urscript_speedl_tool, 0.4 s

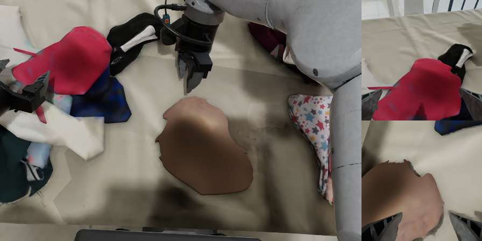R 10 750 273, -20 82 -54, -28 48 83, 48. L -289 662 261, 26 61 75, 95 -4 -30, 83. Camera 833, 0 97 24, 100 0 0

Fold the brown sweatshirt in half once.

speedl(in_tool([0.002, 0.013, 0.064, 0.02, 0.02, 0.01]), a=5) # right
rq_move(107) # right
speedl(in_tool([0.000, 0.000, 0.000, 0.00, 0.00, 0.00]), a=5) # left
rq_move(0) # left
